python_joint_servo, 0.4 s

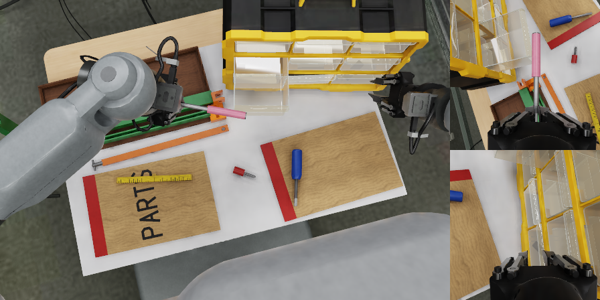R joints 39 -3 -116 107 17 -11 -12, 389 -406 158, 50 17 -85, 85 -27 45, 27. L joints 7 -56 40 -104 23 35 74, 429 9 250, 14 -29 -94, -87 41 -26, 9. Camera 120 1 1197, 20 -5 -98, -25 -97 0
right.servo_j([0.679, -0.061, -2.022, 1.873, 0.291, -0.199, -0.208])
right.gripper.move(0.027)
left.servo_j([0.131, -0.975, 0.703, -1.822, 0.400, 0.609, 1.284])
left.gripper.move(0.009)

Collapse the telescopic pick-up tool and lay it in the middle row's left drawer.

right.servo_j([0.753, -0.155, -1.861, 2.020, 0.288, -0.436, -0.461])
right.gripper.move(0.028)
left.gripper.move(0.000)
